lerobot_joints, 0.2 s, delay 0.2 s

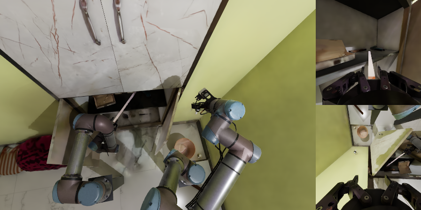R joints 46 -126 110 -95 -70 -41, 380 -366 613, 49 1 -87, -2 100 0, 87. L joints 78 3 106 -276 -116 -174, 547 216 9, 77 -60 -21, -61 -79 0, 46. Camera 75 6 1399, 38 -14 -92, -16 -98 9
{"right_j1.pos": 45.7, "right_j2.pos": -126.1, "right_j3.pos": 110.3, "right_j4.pos": -95.5, "right_j5.pos": -70.0, "right_j6.pos": -41.0, "right_grip.pos": 100, "left_j1.pos": 78.3, "left_j2.pos": 2.7, "left_j3.pos": 106.0, "left_j4.pos": -275.7, "left_j5.pos": -115.8, "left_j6.pos": -173.6, "left_grip.pos": 52}

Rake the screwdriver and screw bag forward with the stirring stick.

{"right_j1.pos": 45.7, "right_j2.pos": -126.1, "right_j3.pos": 110.3, "right_j4.pos": -95.5, "right_j5.pos": -70.0, "right_j6.pos": -41.0, "right_grip.pos": 100, "left_j1.pos": 78.7, "left_j2.pos": 10.2, "left_j3.pos": 94.6, "left_j4.pos": -285.2, "left_j5.pos": -116.8, "left_j6.pos": -179.6, "left_grip.pos": 52}
